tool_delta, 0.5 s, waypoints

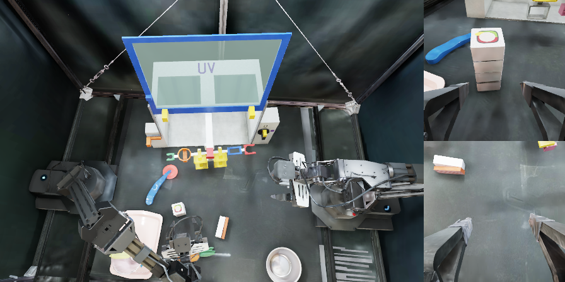R 197 781 183, -57 82 4, 7 0 100, 61. L -95 950 89, -14 41 90, 99 -3 17, 61. Camera 1000, 1 92 39, 100 -1 0

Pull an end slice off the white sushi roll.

R500500500500500500501 L510493512509497495501
